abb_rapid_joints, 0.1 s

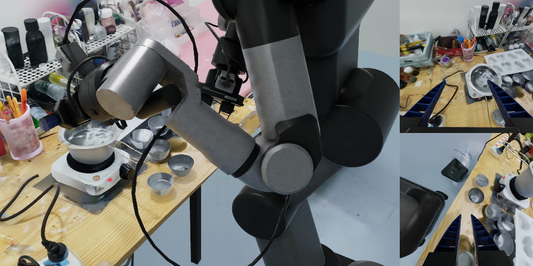R joints -49 -50 87 -123 -36 33 -111, 178 40 66, -1 67 -75, 90 33 29, 23. L joints 17 15 36 -143 -125 -78 -64, 334 321 228, 78 -20 -60, -25 -97 -1, 102. Camera -274 895 746, 39 -72 -58, -88 -48 0
T_ROB_R: MoveAbsJ [-48.6,-50.3,87.3,-122.9,-35.6,33.4,-110.8], vmax, fine, tool0;
T_ROB_R: g_MoveTo 23.1;
T_ROB_L: MoveAbsJ [16.6,14.7,35.6,-142.8,-125.3,-78.3,-64.3], vmax, fine, tool0;
T_ROB_L: g_MoveTo 102.2;

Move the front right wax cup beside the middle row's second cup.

T_ROB_R: MoveAbsJ [-48.1,-53.0,87.7,-123.8,-35.7,31.8,-111.4], vmax, fine, tool0;
T_ROB_R: g_MoveTo 24.0;
